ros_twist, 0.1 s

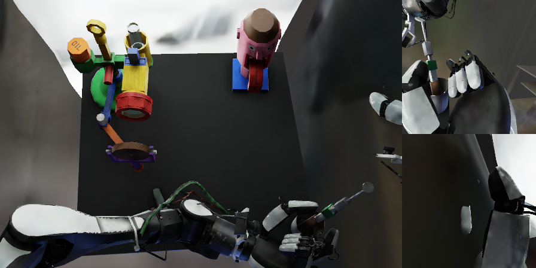R 513 -371 147, 75 66 1, -65 74 15, 24, tips 43 91 60, 44 42 66, 24 70 -1, 38 69 -17, 50 68 -32. L 273 -228 110, 57 -82 8, -81 -58 -10, 38, tips 22 -99 77, 22 -33 78, 20 -72 15, 37 -71 4, 53 -69 -8. Camera 150 -3 854, 37 -2 -93, -3 -100 0

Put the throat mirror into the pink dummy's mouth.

right_twist: {linear: {x: 0.000, y: 0.000, z: 0.000}, angular: {x: 0.00, y: 0.00, z: 0.00}}
right_gripper: {position: 0.030}
right_thumb: {thumb_x: 0.000, thumb_y: 0.000, thumb_z: 0.000}
right_index: {index_x: 0.000, index_y: 0.000, index_z: 0.000}
right_middle: {middle_x: 0.000, middle_y: 0.000, middle_z: 0.000}
right_ring: {ring_x: 0.000, ring_y: 0.000, ring_z: 0.000}
right_little: {little_x: 0.000, little_y: 0.000, little_z: 0.000}
left_twist: {linear: {x: -0.075, y: 0.104, z: 0.050}, angular: {x: 0.00, y: 0.00, z: 0.00}}
left_gripper: {position: 0.045}
left_thumb: {thumb_x: 0.000, thumb_y: 0.000, thumb_z: 0.000}
left_index: {index_x: 0.000, index_y: 0.000, index_z: 0.000}
left_middle: {middle_x: 0.000, middle_y: 0.000, middle_z: 0.000}
left_ring: {ring_x: 0.000, ring_y: 0.000, ring_z: 0.000}
left_little: {little_x: 0.000, little_y: 0.000, little_z: 0.000}
